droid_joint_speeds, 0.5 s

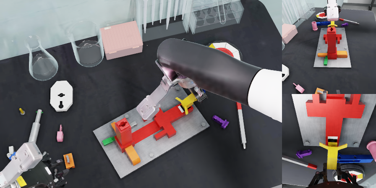R joints 92 13 -119 -56 8 25 73, 534 -171 82, 8 -30 -95, 94 34 -3, 20. L joints -88 73 123 -96 -57 -6 -32, 406 217 103, 32 -71 -62, -93 -38 -5, 21. Camera 93 86 1089, 42 -10 -90, -23 -97 0

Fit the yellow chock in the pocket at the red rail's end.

[0.06, -0.05, -0.19, 0.01, 0.21, -0.02, -0.11, 1.00, 0.00, 0.00, 0.00, 0.00, 0.00, 0.00, 0.00, 0.70]
